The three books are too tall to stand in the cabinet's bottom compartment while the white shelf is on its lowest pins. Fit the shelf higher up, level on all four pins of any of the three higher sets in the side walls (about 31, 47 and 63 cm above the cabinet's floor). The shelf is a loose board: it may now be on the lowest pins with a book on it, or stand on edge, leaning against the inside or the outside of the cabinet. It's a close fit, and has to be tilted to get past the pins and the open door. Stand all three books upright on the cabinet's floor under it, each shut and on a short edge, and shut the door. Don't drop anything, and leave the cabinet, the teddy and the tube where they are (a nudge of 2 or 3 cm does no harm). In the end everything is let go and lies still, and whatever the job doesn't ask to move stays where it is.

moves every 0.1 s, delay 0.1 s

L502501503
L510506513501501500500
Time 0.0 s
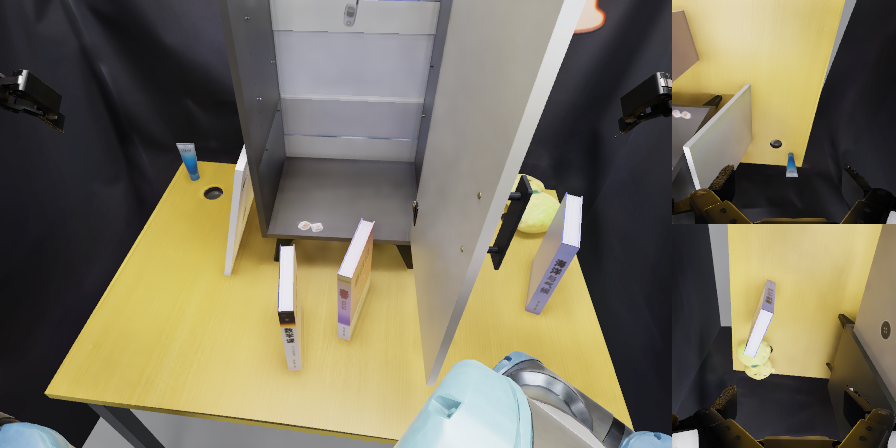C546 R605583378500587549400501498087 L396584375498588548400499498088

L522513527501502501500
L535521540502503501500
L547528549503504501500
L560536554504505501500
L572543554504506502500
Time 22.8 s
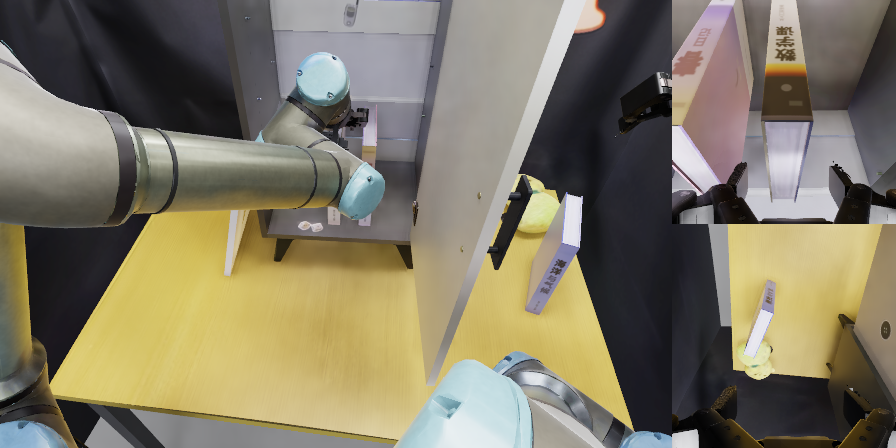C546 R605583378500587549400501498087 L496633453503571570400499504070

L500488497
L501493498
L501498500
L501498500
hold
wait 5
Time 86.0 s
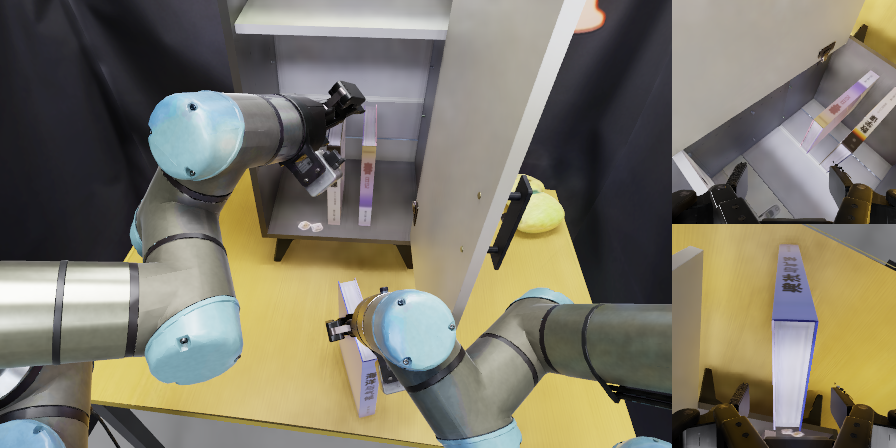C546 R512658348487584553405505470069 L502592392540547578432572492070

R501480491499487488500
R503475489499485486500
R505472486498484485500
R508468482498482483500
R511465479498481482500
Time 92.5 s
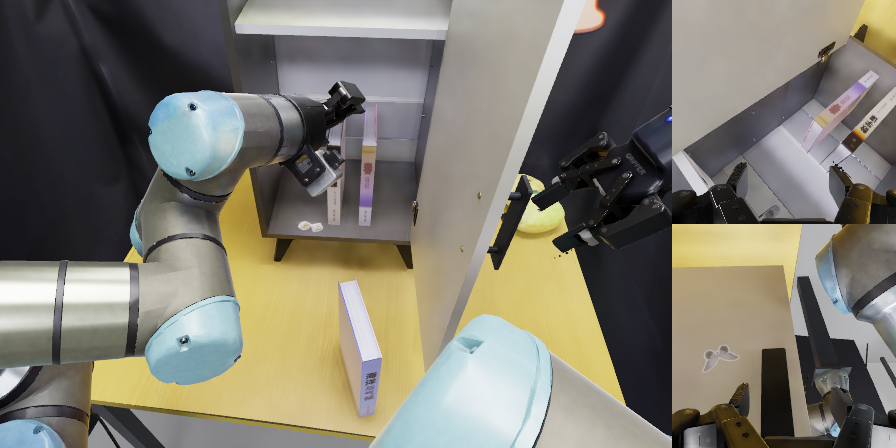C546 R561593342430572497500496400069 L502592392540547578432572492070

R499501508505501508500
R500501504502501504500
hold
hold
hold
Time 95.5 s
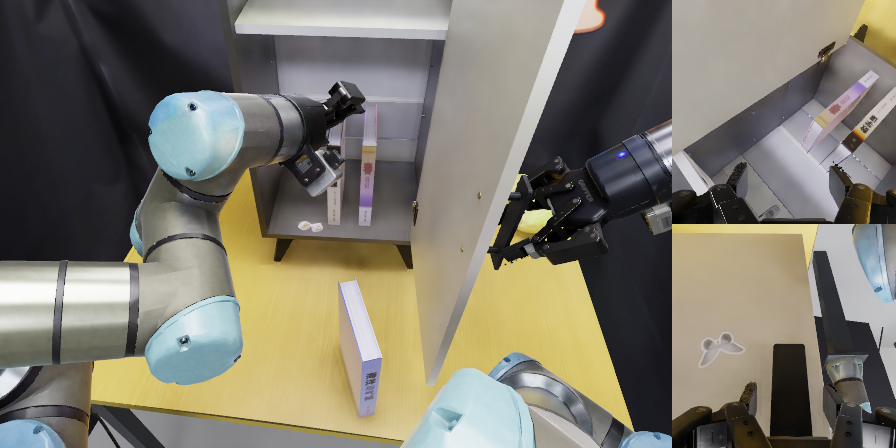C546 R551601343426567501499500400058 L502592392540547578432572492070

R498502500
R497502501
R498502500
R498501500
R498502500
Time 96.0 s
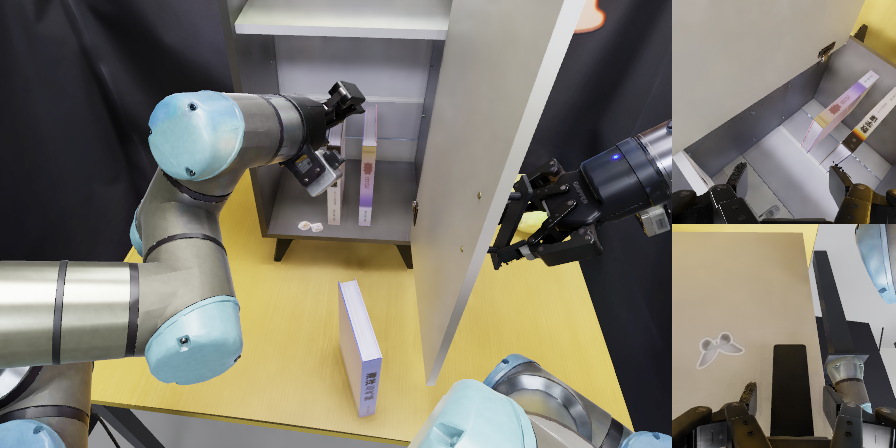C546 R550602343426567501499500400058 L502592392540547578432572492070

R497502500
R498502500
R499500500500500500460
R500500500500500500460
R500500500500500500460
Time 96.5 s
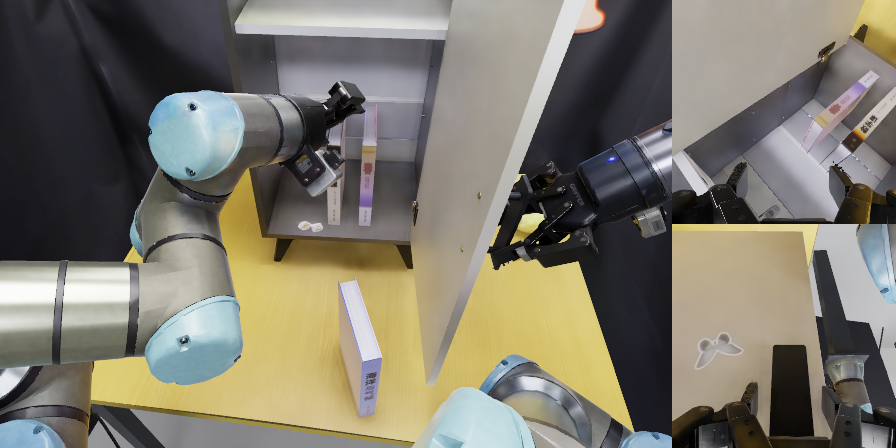C546 R549603343426567501499500400040 L502592392540547578432572492070

R500500500500500500460
R500500500500500500468
R500500500500500500468
R500500500500500500468
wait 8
L502504498499501501500
L509517493497501504500
L518536486493501508500
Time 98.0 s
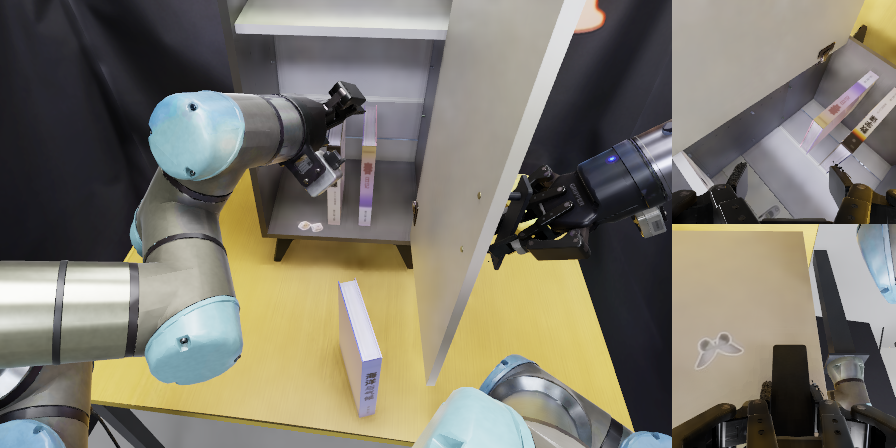C546 R549603343426567501499500400032 L503594391540549578430571492070

L526554477490500513500
L527567470488500517500
L525575462489500520500
L519579458490500522500
L512578454491499524500
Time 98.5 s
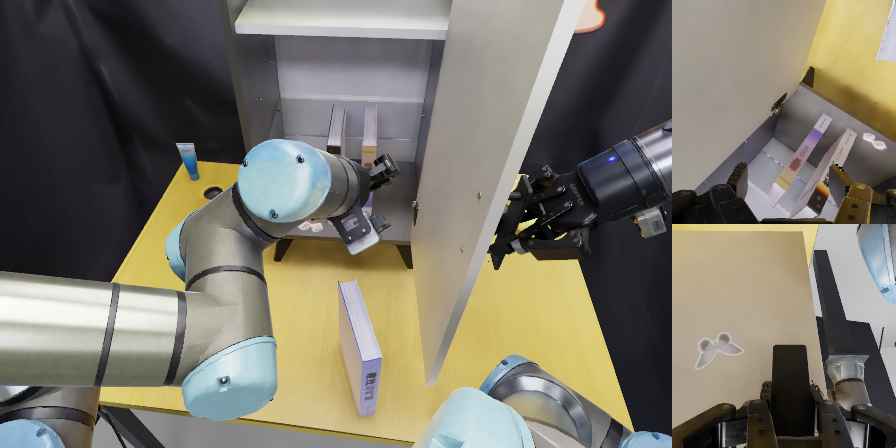C546 R549603343426567501499500400032 L514624377525570567415548481070

L504575454493498525500
L497567455496497525500
L491557459499498523500
L487545465501498521500
L486534472502499517500
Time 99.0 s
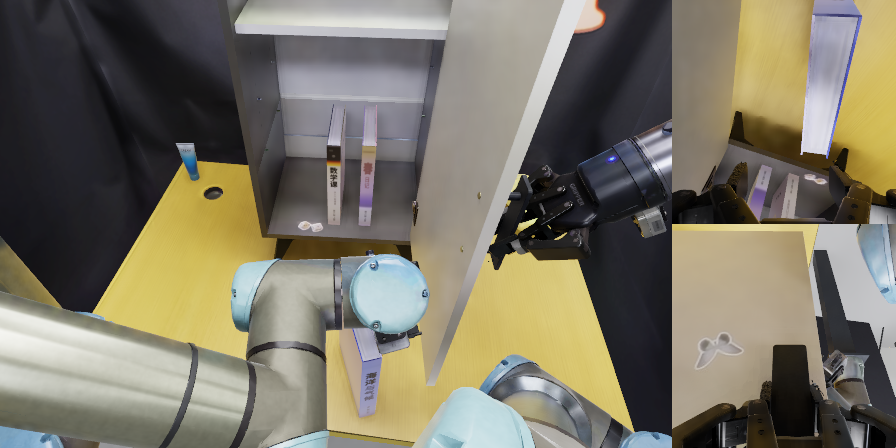C546 R549603343426567501499500400032 L513653358494578562404512475070

L488524480503499514500
L493514488502500508500
L497506495501500504500
hold
hold
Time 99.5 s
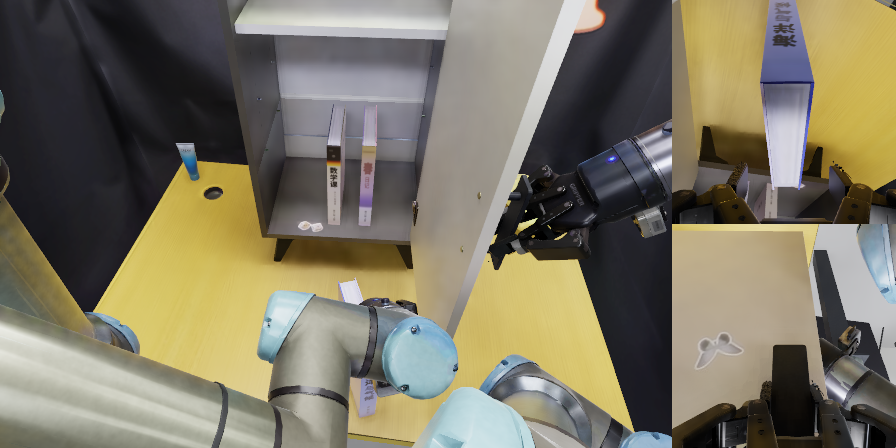C546 R549603343426567501499500400032 L510659352483575563403500475070

hold
hold
L500506500500499500495
L500512500500499500495
L501516500500499500495
L500514500
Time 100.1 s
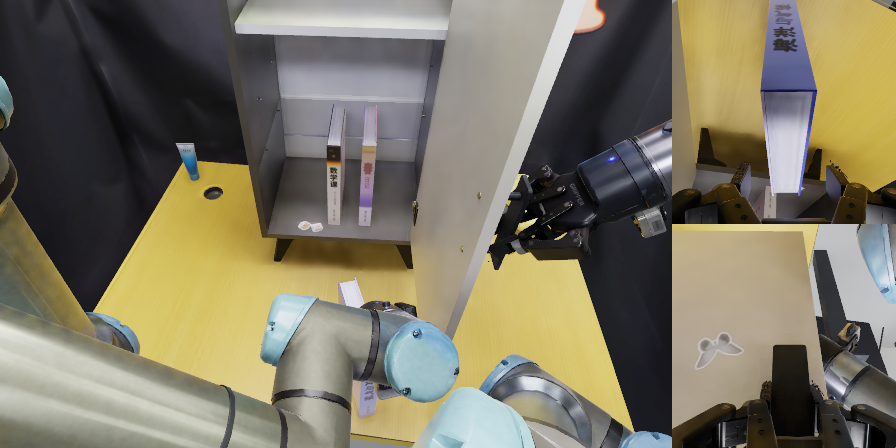C546 R549603343426567501499500400032 L510663352483576563403500474065

L500513501
L499511501
L499511501
L499509500
L500509500
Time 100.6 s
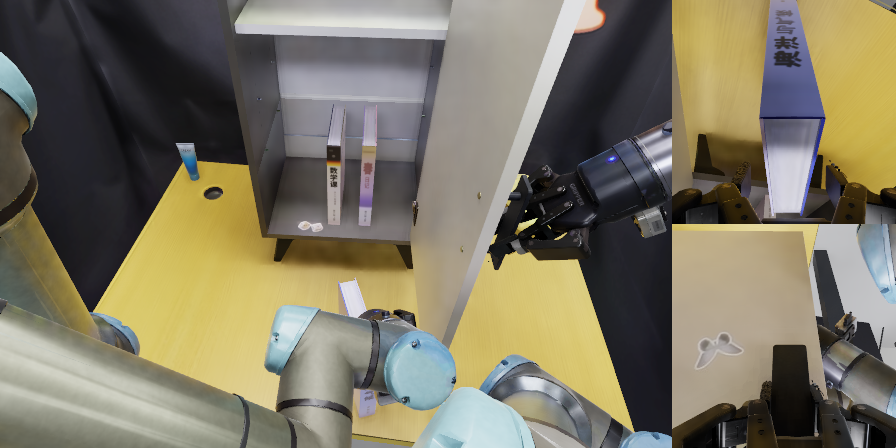C546 R549603343426567501499500400032 L510668352483576563404500474065

L500508500500499500500
L500507501
L499504501500499500460
L500501501500500500460
L499500500500500500460
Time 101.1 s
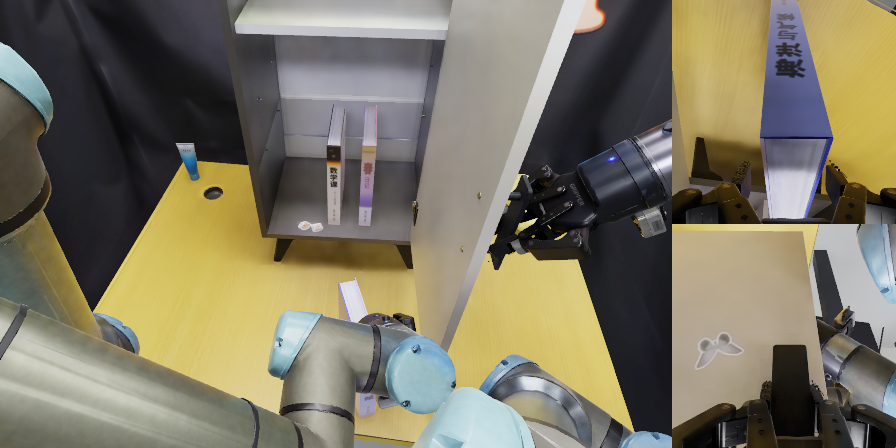C546 R549603343426567501499500400032 L510670352482576563404500473050

L499500500500500500460
L499500500500500500464
L499500500500500500464
L500500500500500500464
hold
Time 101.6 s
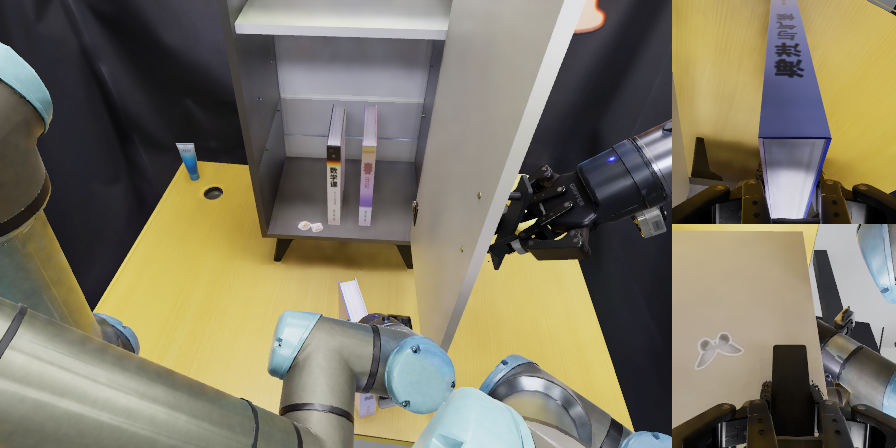C546 R549603343426567501499500400032 L510670352482576563404500473036

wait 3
L500494500
L500488500
L501483500
L501486500
L501492500
L501497500
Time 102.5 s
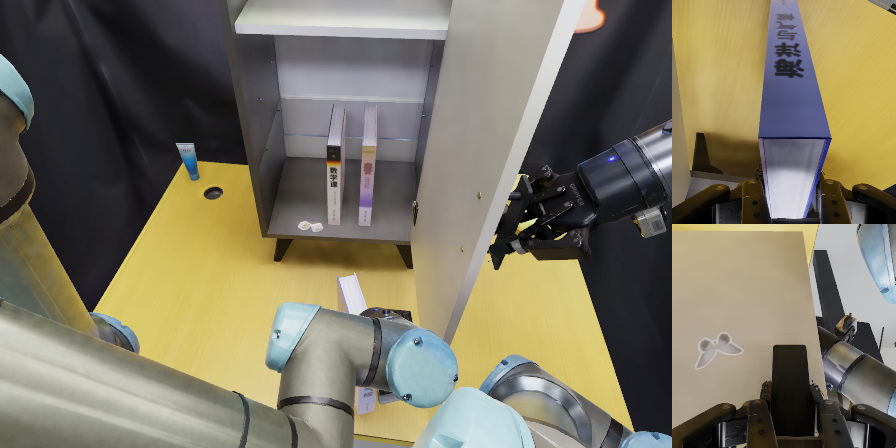C546 R549603343426567501499500400032 L510665352482575563404499473036

L502498500
L502498500
L502499500
hold
hold
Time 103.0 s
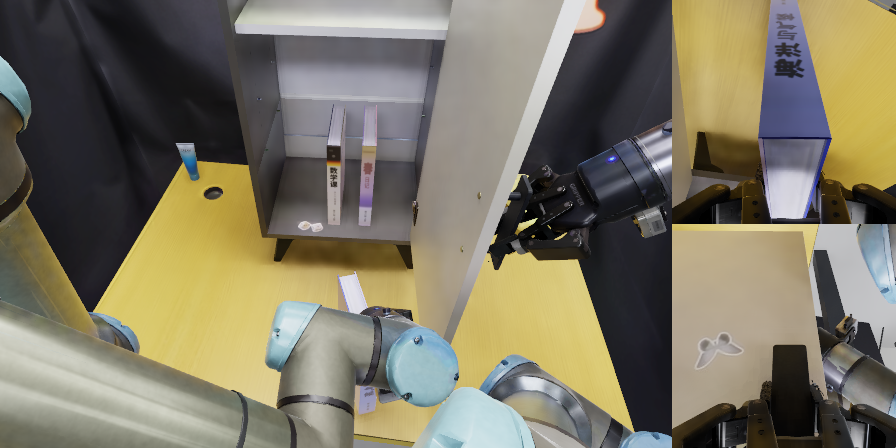C546 R549603343426567501499500400032 L510665352482576563404500473036

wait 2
L500499503
L499495510499501501490
L498490520498502501490
L497483531496503501490
L495478540495503501490
L491473548495504501490
L486469554496505501490
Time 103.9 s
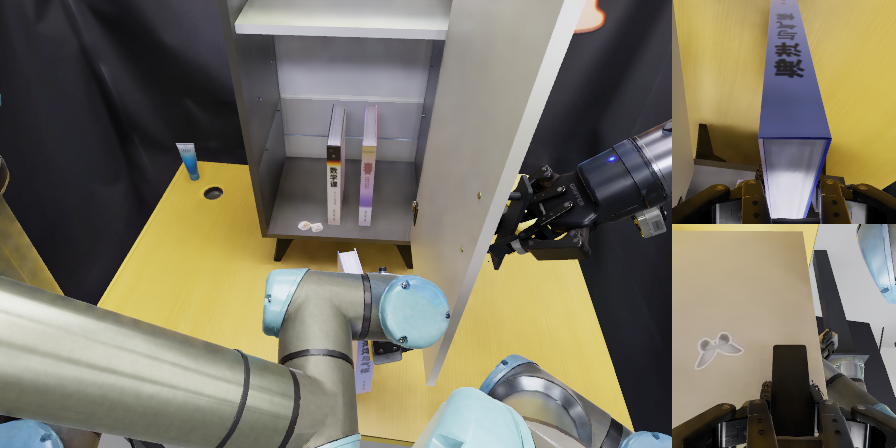C546 R549603343426567501499500400032 L508657367483579559403497477036

L481464559497506501490
L477461561498506501490
L472459561499506502490
L468459559500506502490
L466460554501506502490
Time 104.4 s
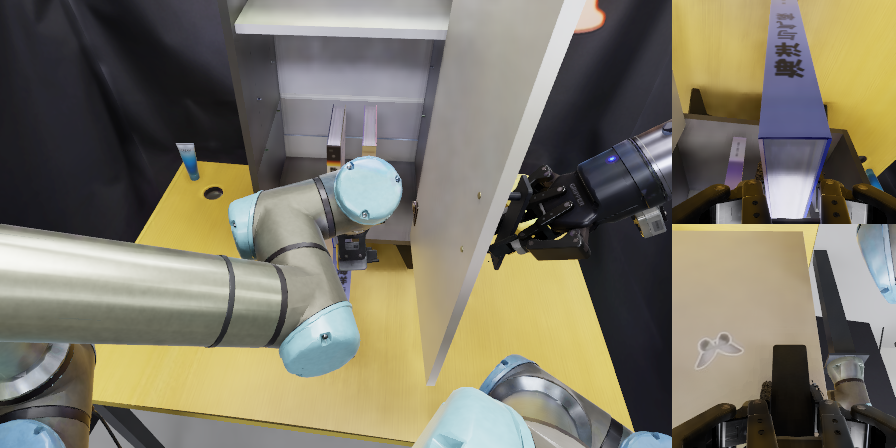C546 R549603343426567501499500400032 L495638396487580559401493488036

L467464547501505501490
L470469539501504501490
L476475530501503501490
L484484518
L493492507
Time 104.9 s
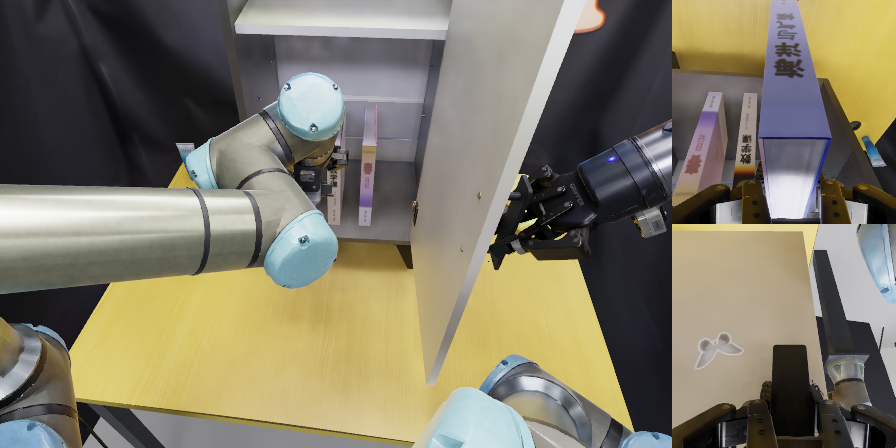C546 R549603343426567501499500400032 L483627410489579561401491493036

L498498501
hold
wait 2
L502501509500501499490
L505503533500502498490
L506506565500504496490
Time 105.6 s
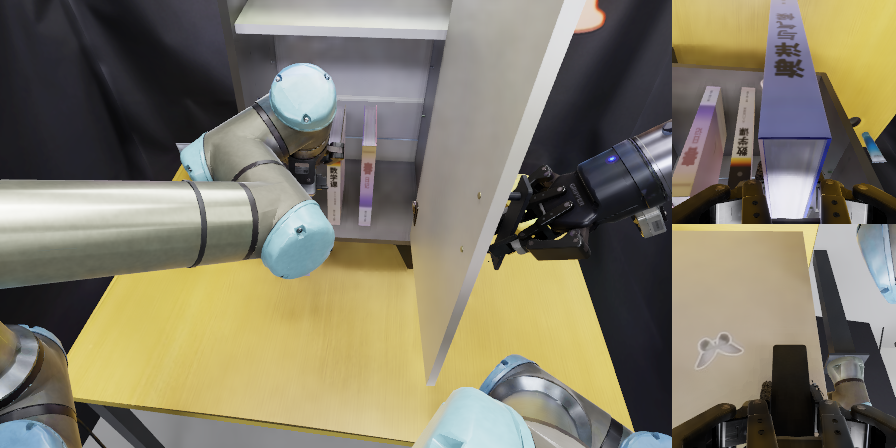C546 R549603343426567501499500400032 L484627414491579561400493494036

L502510591501506495490
L492513602503507495490
L485514594505507496490
L484510565504505498490
L492506530502502499490
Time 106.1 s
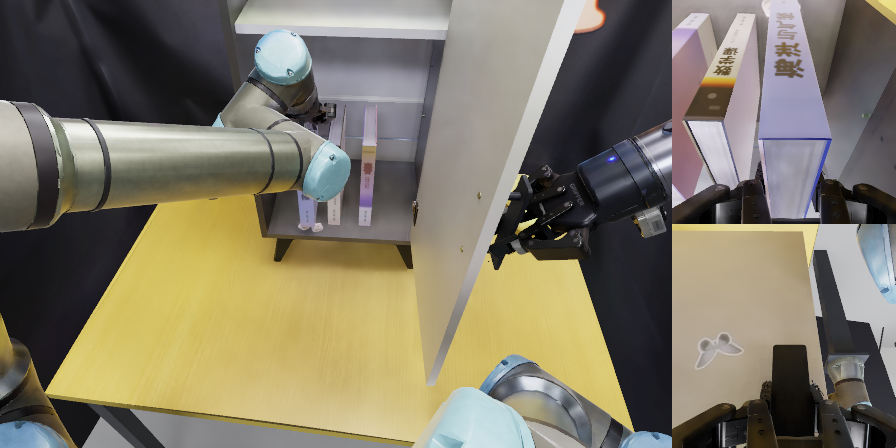C546 R549603343426567501499500400032 L479631455502576565400500504036

L498502508
hold
hold
hold
L500507500
L500512500
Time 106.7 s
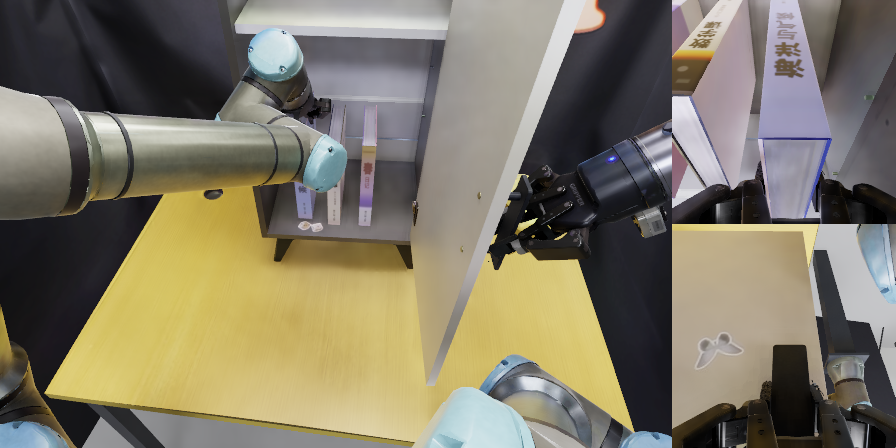C546 R549603343426567501499500400032 L479633456502576565400500503036

L500516500
L500514500
L500508499500500500524
L499504499500500500524
L500501499500500500524
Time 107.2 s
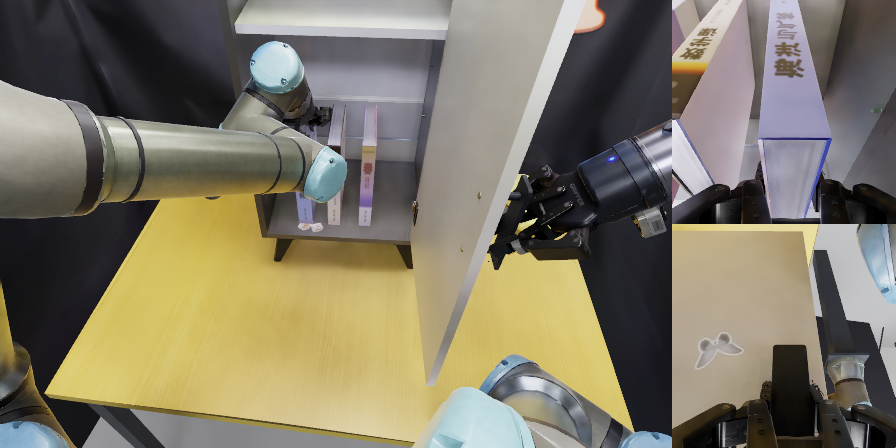C546 R549603343426567501499500400032 L479637456502575566400500503040

L500501499500500500519
L499501499500500501507
hold
hold
hold
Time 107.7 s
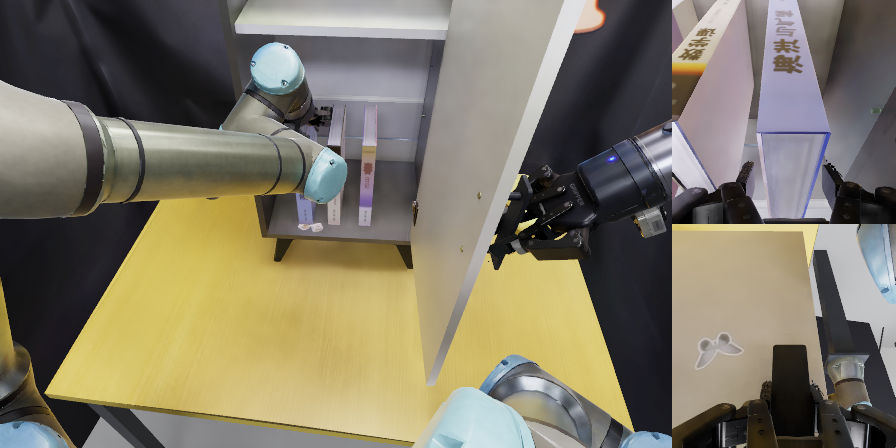C546 R549603343426567501499500400032 L478637456502575566400500503059

hold
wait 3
L500495498500500500511
L500489496500500500511
L500485494500500500511
L500484495
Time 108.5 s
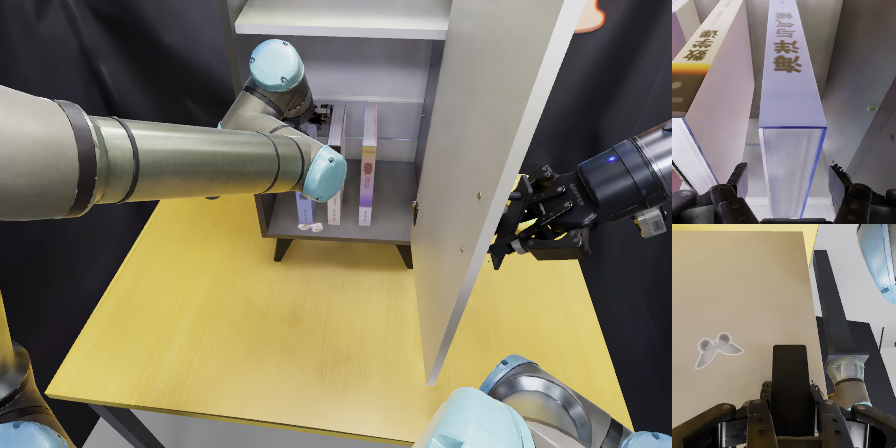C546 R549603343426567501499500400032 L478634454502576566400499503070

L500484495
L500483495
L499483495
L500488497
L500494499
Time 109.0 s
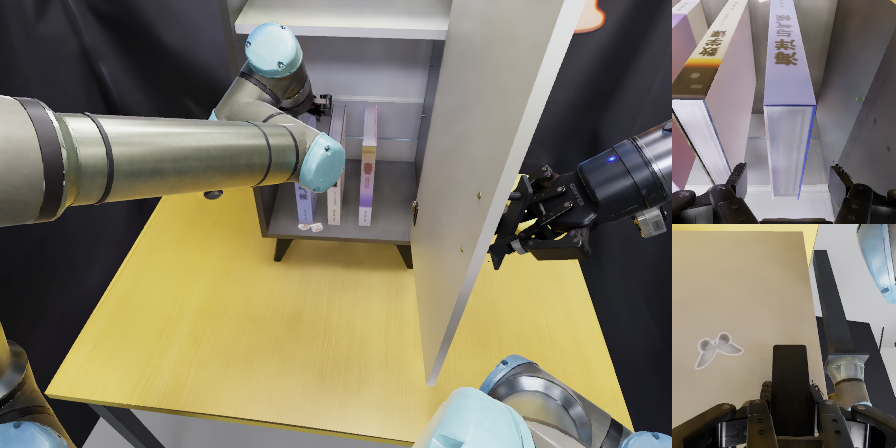C546 R549603343426567501499500400032 L478627452502576566400499504070

hold
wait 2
L500495491
L500485466499500499500
L498476436498500499500
L494472419497500499500
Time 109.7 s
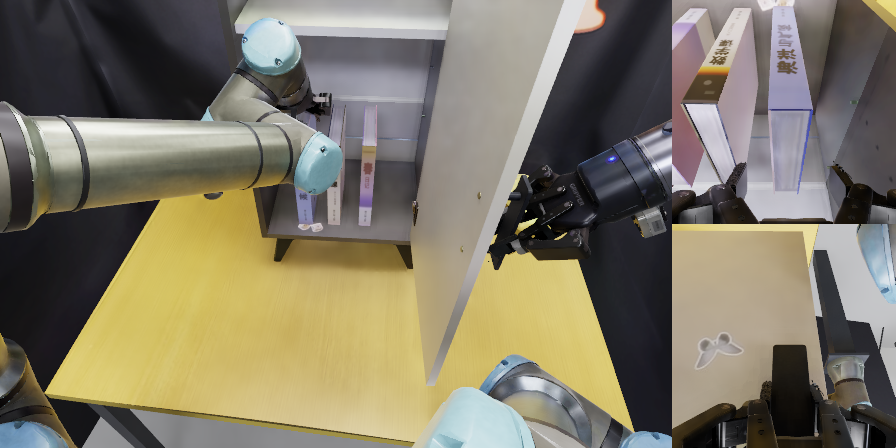C546 R549603343426567501499500400032 L479622441503576565400500503070

L489478423
L489487446
L493495475
L498500494
hold
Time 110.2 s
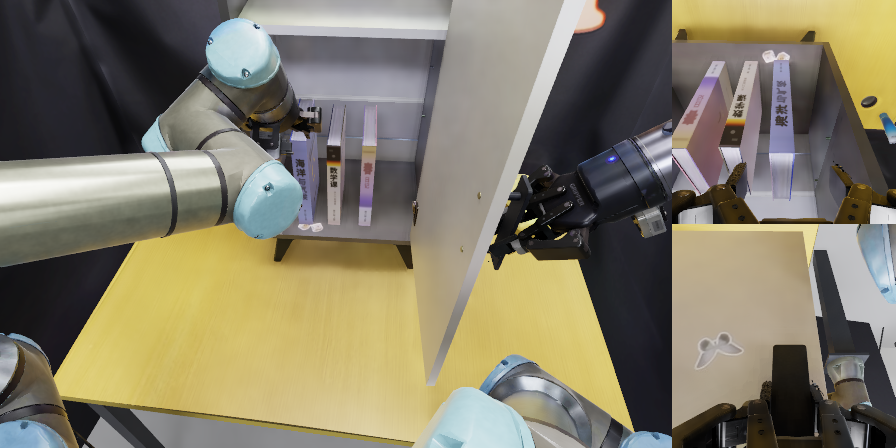C546 R549603343426567501499500400032 L476616420503577564400501503070

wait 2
L488500500499500501500
L456495497497500501500
L413490489496500501500
L378486475495500501500
L362488458495501501500
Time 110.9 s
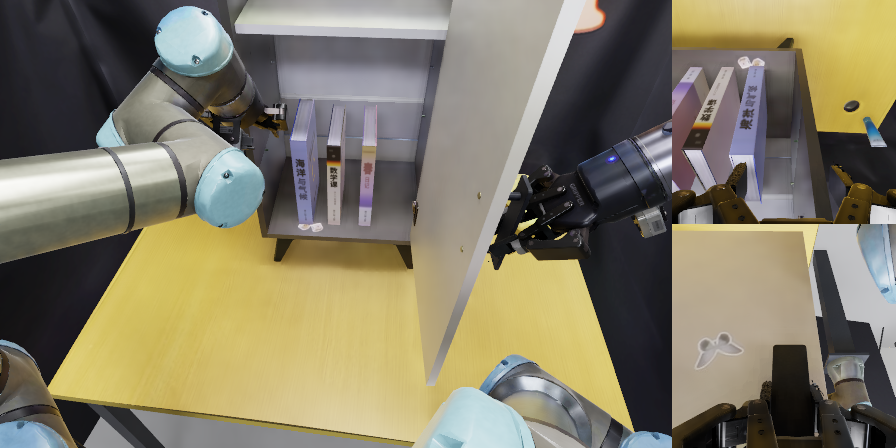C546 R549603343426567501499500400032 L450613415502580560400500503070

L364492441496502501500
L379498430497503500500
L402502428
L430504438500502499500
L459504459
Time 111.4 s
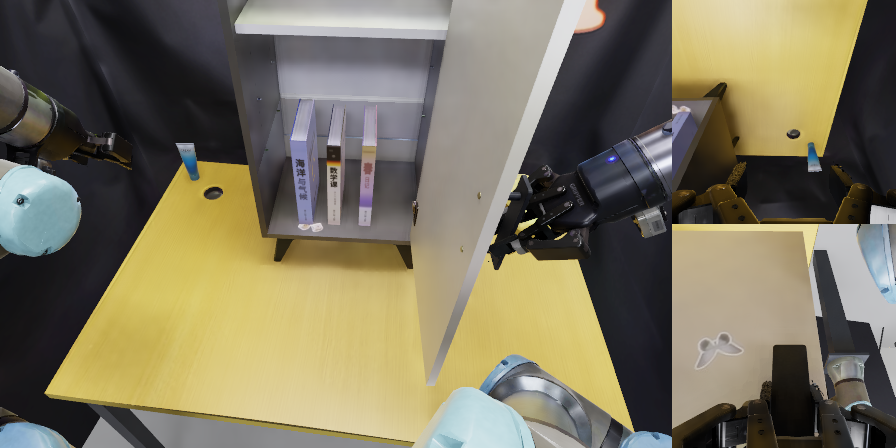C546 R549603343426567501499500400032 L400612385503582557400500506070

L483503481
L496501496
hold
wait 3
R494500500500502500490
R488500501500505500490
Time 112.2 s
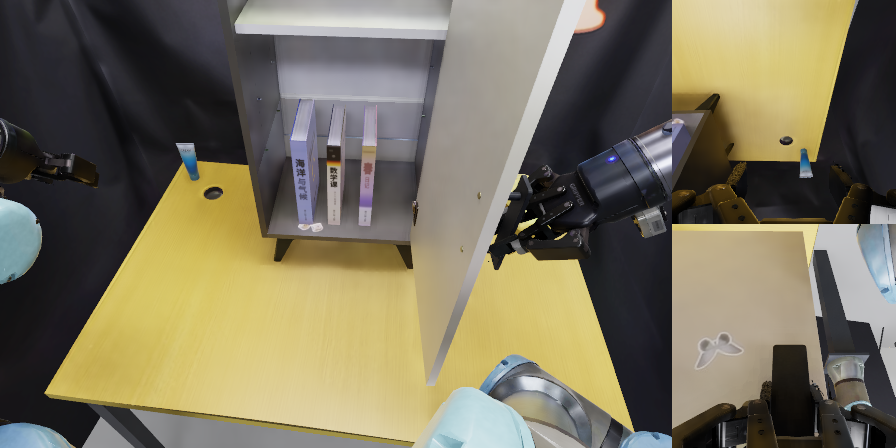C546 R549603343426567501499500400032 L396613380504582557400500507070

R483500501500506500490
R483500501500506500490
R484500501500506500490
R483500501500506500490
R485500501500506500490
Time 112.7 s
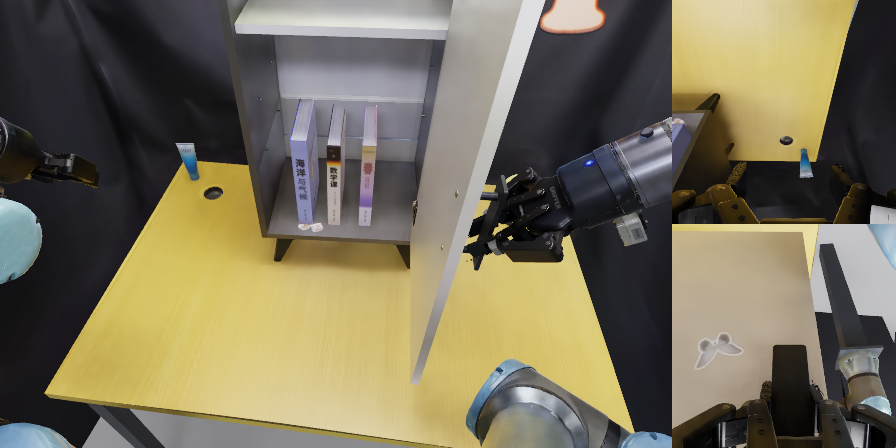C546 R542603343426567508489500401032 L396613380504582557400500507070

R484500502500506500490
R484500502500506500490
R483500503500506500490
R484500503500506501490
R484500503500506501490
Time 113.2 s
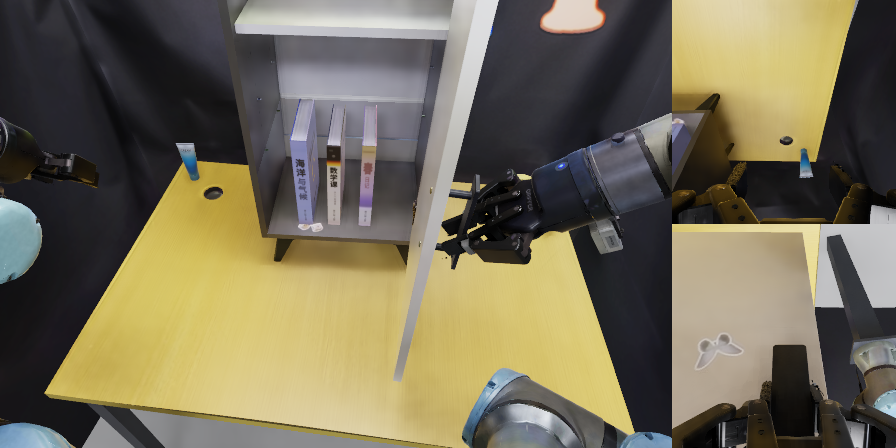C546 R534603344427567515480500402032 L396613380504582557400500507070

R484500503500506500490
R485500503500505500490
R485500504500505500490
R485500504500506500490
R484500505500506500490
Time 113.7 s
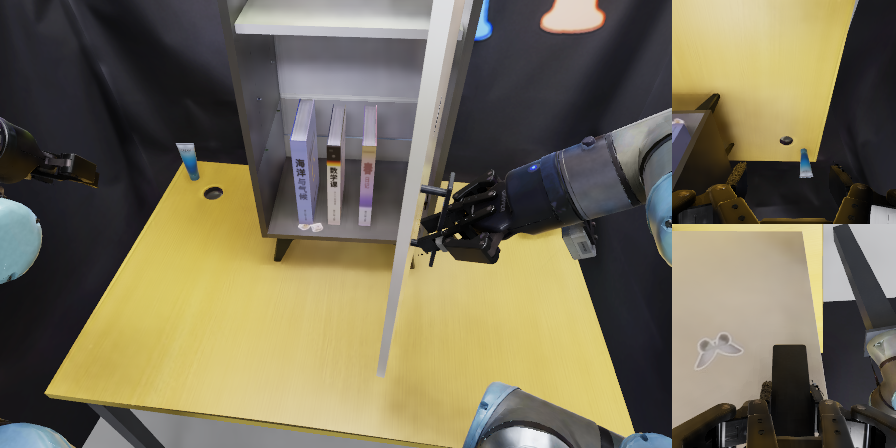C546 R527603345429567521471500404032 L396613380504582557400500507070

R484500505500506500490
R484500505500506500490
R484500506500506500490
R486500505500506500490
R485500506500505500490
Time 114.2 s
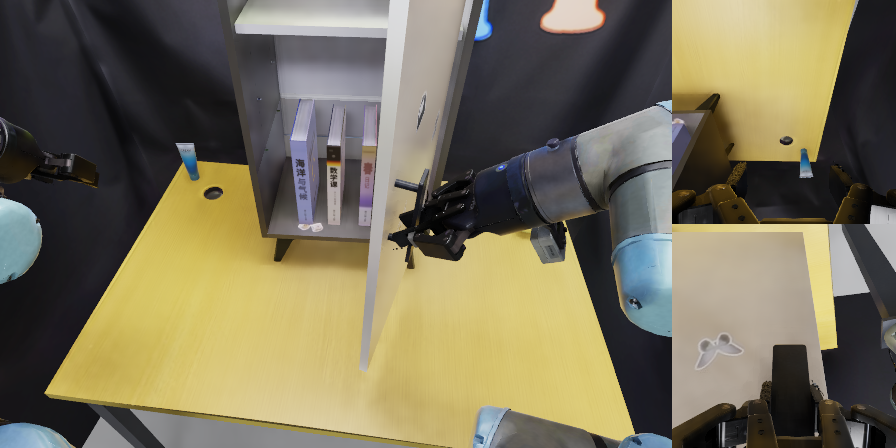C546 R520603348431567528462500407032 L396613380504582557400500507070

R486500506500506500490
R485500507500506500490
R486500507500506500490
R485501507500506500490
R485501507500506500490
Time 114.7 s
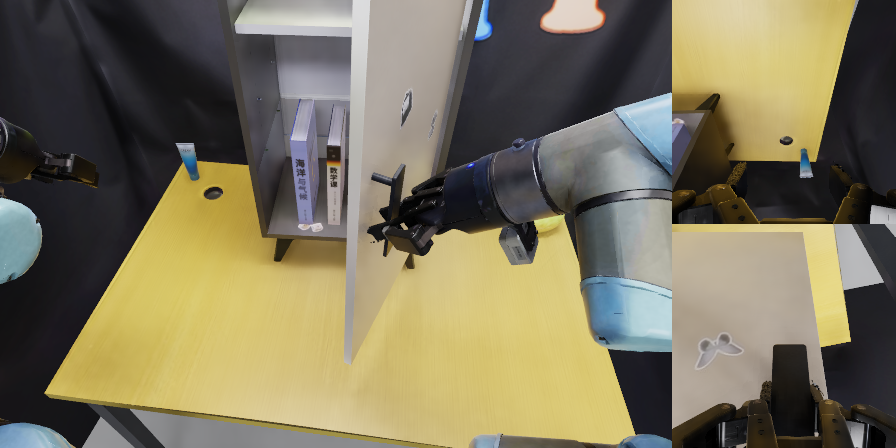C546 R513603350434567534454500411032 L396613380504582557400500507070

R486500507500506500490
R487501507500505500490
R487501508500505500490
R486501509500506500490
R486501509500506500490
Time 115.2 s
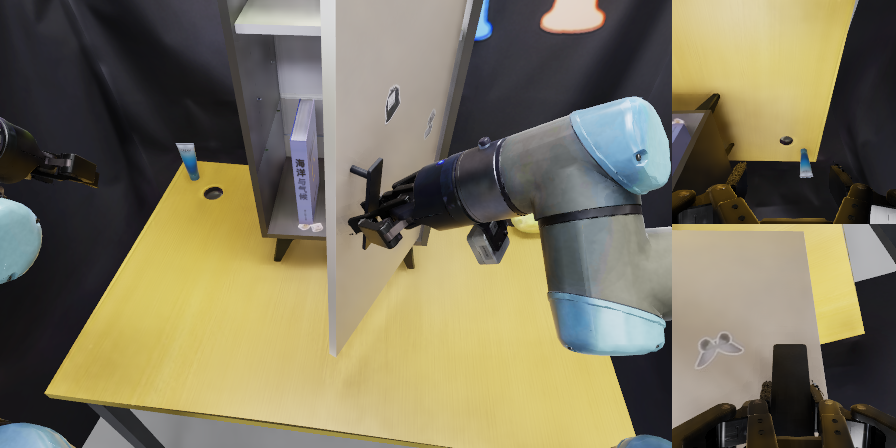C546 R507603353437567540447500415032 L396613380504582557400500507070

R486501509500506500490
R487501509500506500490
R487501508499506500490
R488501509499506500490
R488501509499506500490
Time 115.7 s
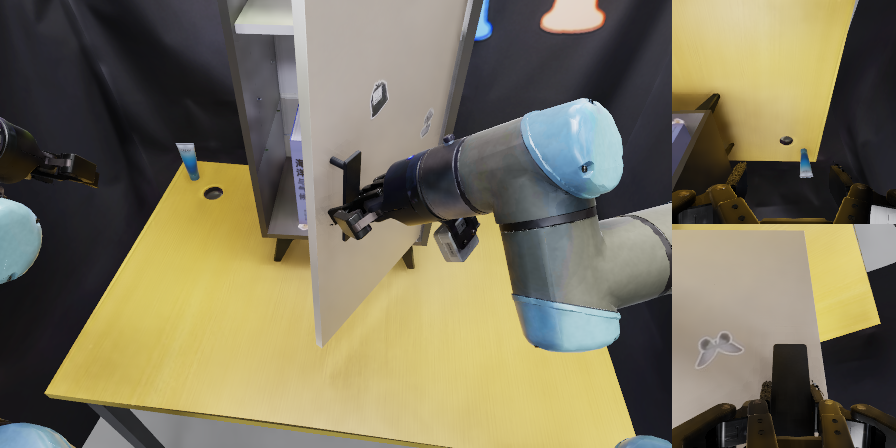C546 R500603358442567546438500422032 L396613380504582557400500507070

R487501510500506500490
R487501511500506500490
R487501511500506500490
R488501510499506500490
R489501510499505500490
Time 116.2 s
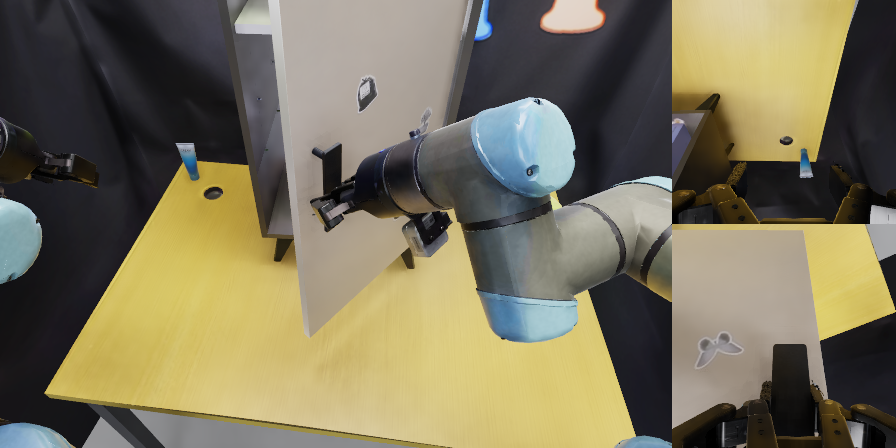C546 R495603362446567551432500427032 L396613380504582557400500507070

R489501510499505500490
R489501511500505500490
R489501512500506500490
R489501512500506500490
R489501513500506499490
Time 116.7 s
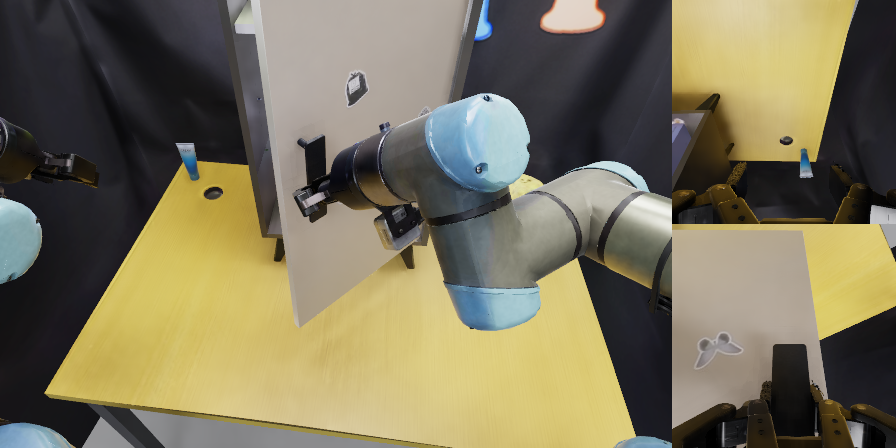C546 R489603366450567555426500433032 L396613380504582557400500507070

R489501513500507499490
R490501512500506500490
R490501512500506500490
R491501512500505500490
R490501513500506500490
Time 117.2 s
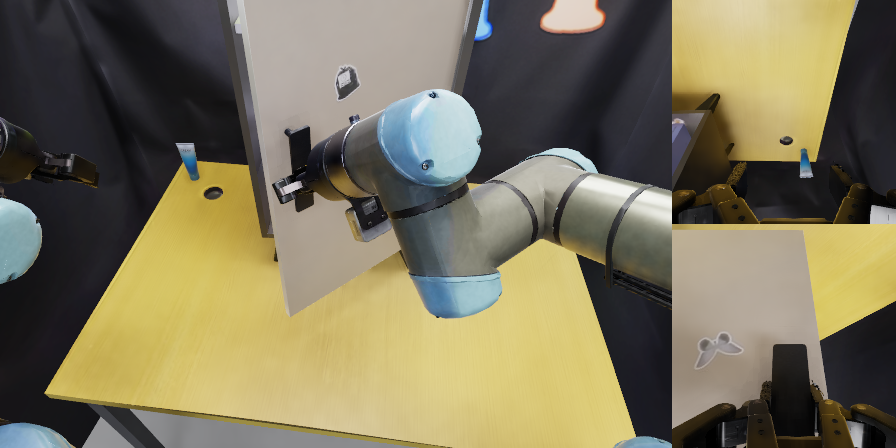C546 R484603372456567560420500440032 L396613380504582557400500507070

R491501513499506500490
R490501514499506500490
R491501514499506499490
R491501513500506500490
R492501513500506500490
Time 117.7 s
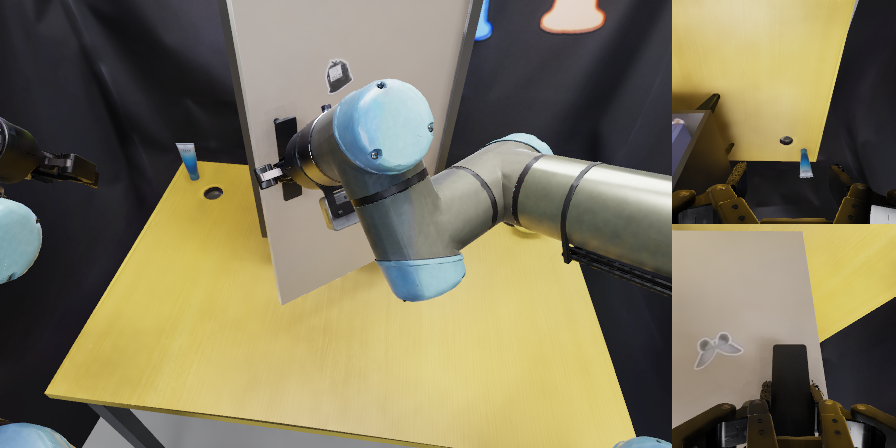C546 R480603378461567563415500448032 L396613380504582557400500507070

R492501513500506500490
R492501514500506500490
R492501515500506500490
R492501515500506500490
R492501515500506499490
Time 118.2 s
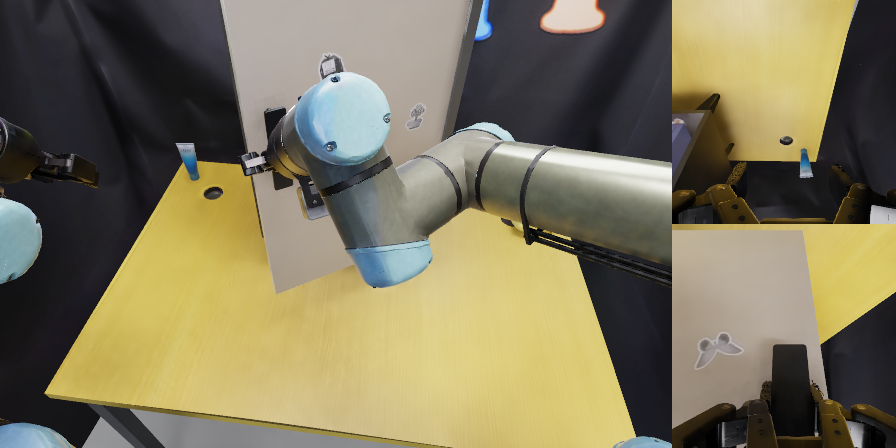C546 R476603384467567567410500456032 L396613380504582557400500507070

R493501513500506499490
R494501514500505500490
R494501514499505500490
R494501515499506500490
R494501516500506500490
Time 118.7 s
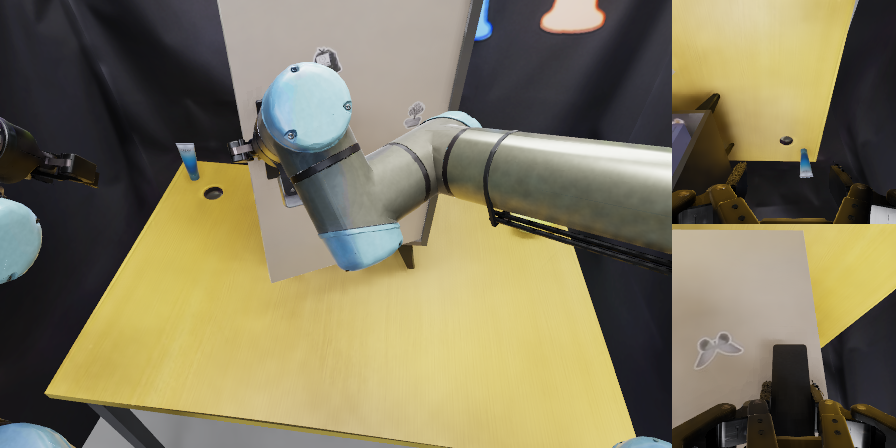C546 R473603390473567569407500464032 L396613380504582557400500507070

R494501516500506500490
R494501516500506500490
R495501514499506500490
R495501514500506500490
R496501515500506500490
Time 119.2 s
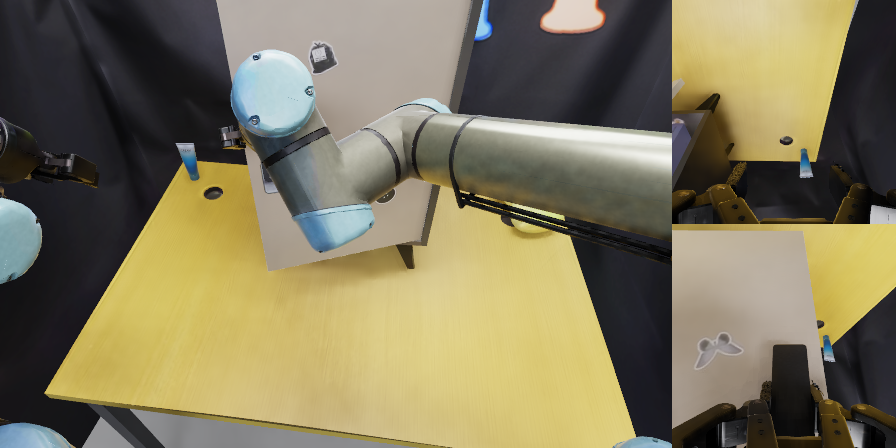C546 R470603397480567571404500473032 L396613380504582557400500507070

R496501516500506499490
R496501516500506500490
R496501516500506500490
R496501515500506500490
R497501514499505499490
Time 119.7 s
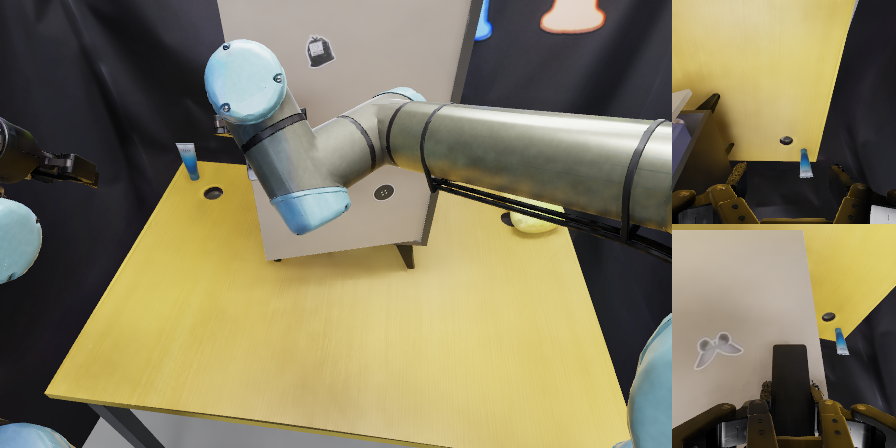C546 R468603404487567573402500482032 L396613380504582557400500507070

R498501510499503499490
R498501509500503500490
R498501509500503500490
R498501510500504500490
R499501509500503500490
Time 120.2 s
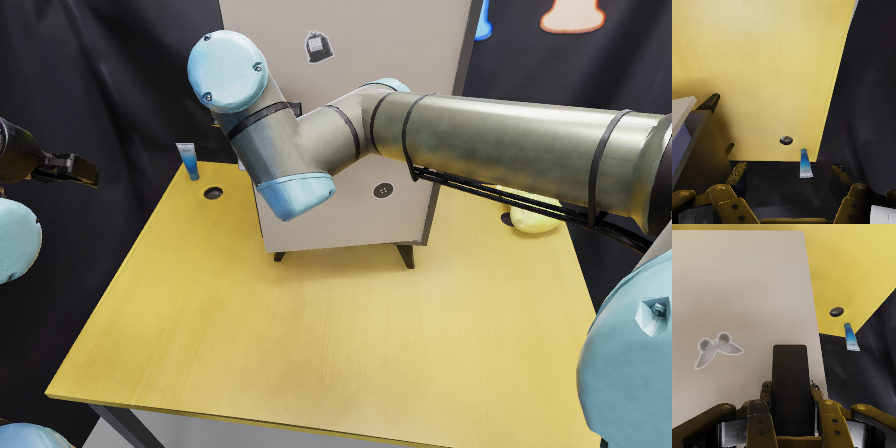C546 R467603409491567574401500488032 L396613380504582557400500507070

R499501508500503500490
R499501507
R499501507499503500490
R499501506
R499501506
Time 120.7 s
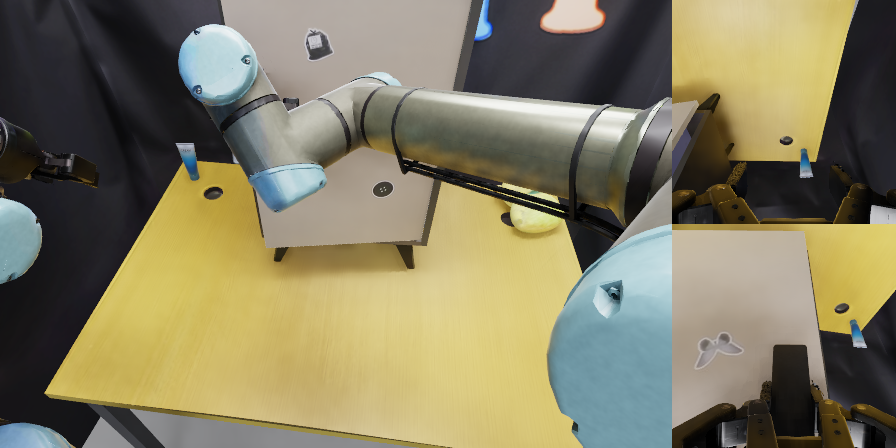C546 R467603412494567574400500492032 L396613380504582557400500507070

R499501505500502500490
R499501505
R500501504
R500501503
R500501504500501500490
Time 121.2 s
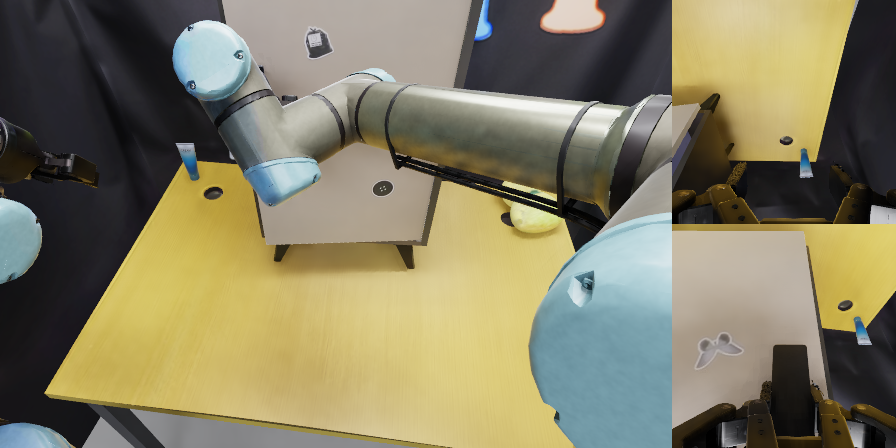C546 R466603414495567574400500494032 L396613380504582557400500507070

R499501504
R500501504
R500501503500501500490
R500501503
R499501503500502500490
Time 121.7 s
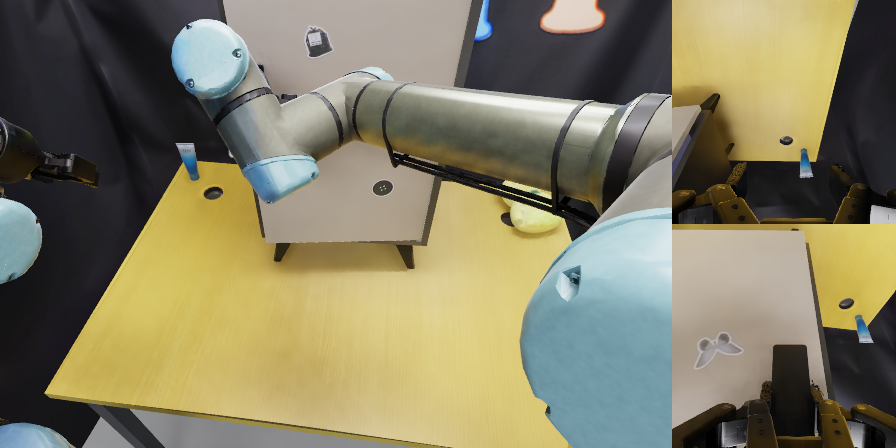C546 R466603415496567574400500495032 L396613380504582557400500507070

R499501503
R500501503
R499501503
R499501503499501500490
R499501503
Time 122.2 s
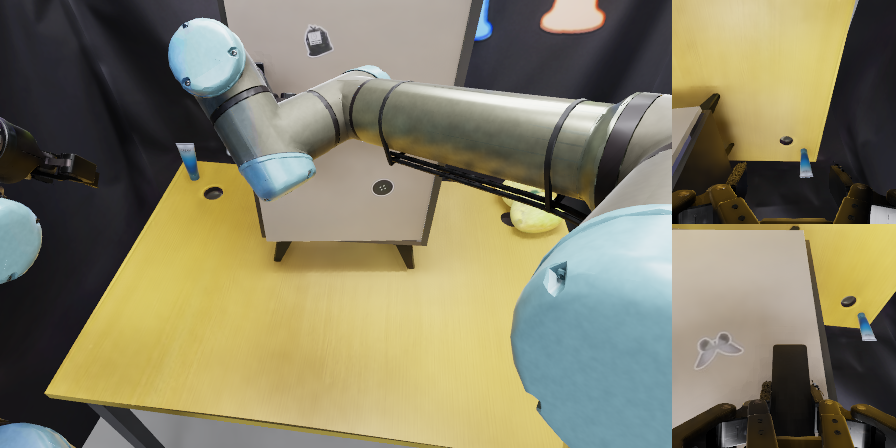C546 R466603416498567574400500497032 L396613380504582557400500507070

hold
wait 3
R500501502500501500490
R499501504
R499501505500502500490
R499501505
